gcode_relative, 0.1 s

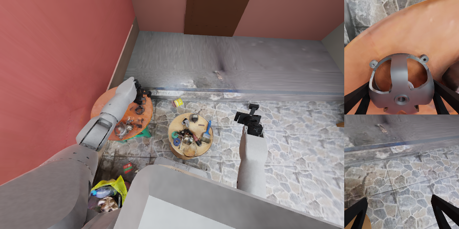R 590 -297 222, 77 -11 -63, -1 -99 15, 89. L 549 489 92, -1 0 -100, -97 -26 1, 81. Base. Head 18 66. Camera 140 78 940, 39 12 -91, 30 -95 0

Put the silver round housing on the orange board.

T2 G91 G1 X0.0 Y0.0 Z0.0 A0.0 B0.0 C0.0 S90.0
